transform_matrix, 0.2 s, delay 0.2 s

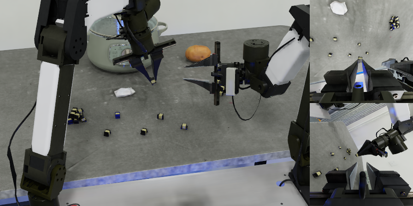R 283 -79 161, 30 95 -6, 38 -6 92, 27. L 298 13 151, 0 -25 -97, 2 -97 25, 12. Camera -756 208 748, 83 -16 -53, -19 -98 0
right matrix: -0.877 0.378 0.296 0.283 0.294 -0.064 0.954 -0.079 0.379 0.924 -0.055 0.161; gripper: 0.027
left matrix: 1.000 0.019 0.004 0.298 0.019 -0.968 -0.249 0.013 -0.001 0.249 -0.969 0.151; gripper: 0.012

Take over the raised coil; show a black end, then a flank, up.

right matrix: -0.921 0.053 0.386 0.278 0.385 -0.023 0.923 -0.083 0.058 0.998 0.001 0.161
left gripper: 0.000
